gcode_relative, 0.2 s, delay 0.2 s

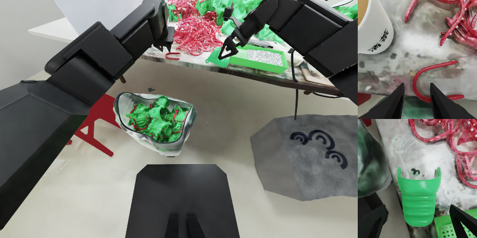R 709 -186 54, 26 39 -88, 83 -56 -1, 88. L 774 85 34, 44 -8 -89, -19 -98 0, 35. Base. Camera 222 24 290, 51 -1 -86, 0 -100 1

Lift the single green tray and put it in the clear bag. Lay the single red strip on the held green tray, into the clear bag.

T1 G91 G1 X3.1 Y3.6 Z-6.1 A0.2 B-0.2 C-0.1 S88.4
T2 G91 G1 X-0.6 Y1.1 Z-6.7 A0.1 B0.4 C-0.1 S35.7
